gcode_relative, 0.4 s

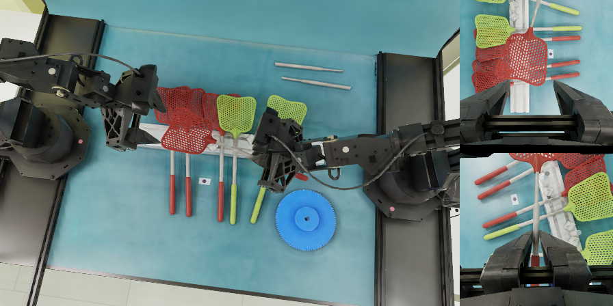R -20 -72 157, 12 61 -78, 98 -22 -2, 8. L 1 137 237, 0 -58 -82, -100 0 0, 61. Camera -239 -27 897, 29 2 -96, 11 -99 1

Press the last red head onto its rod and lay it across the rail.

T1 G91 G1 X-1.0 Y-8.1 Z-3.2 A0.6 B0.0 C-8.3 S0.0
T2 G91 G1 X9.5 Y43.7 Z9.6 A-0.2 B0.0 C-0.3 S61.8
